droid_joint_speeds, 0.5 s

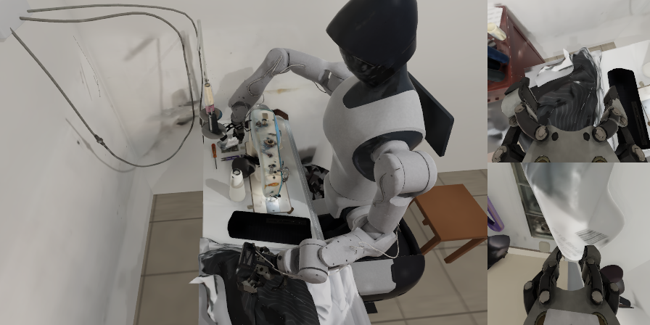R joints -165 48 109 -67 33 -9 35, 410 -450 14, 0 -1 -100, 26 -97 1, 34. L joints 83 -84 -117 -117 61 -35 -70, 455 351 225, 78 -21 -59, -27 -96 -1, 121. Camera 476 669 1108, -5 -65 -75, -100 9 -1

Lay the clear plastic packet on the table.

[0.15, 0.00, -0.03, -0.27, 0.03, 0.43, -0.05, 1.00, 0.00, 0.00, 0.00, 0.00, 0.00, 0.00, 0.00, 0.00]
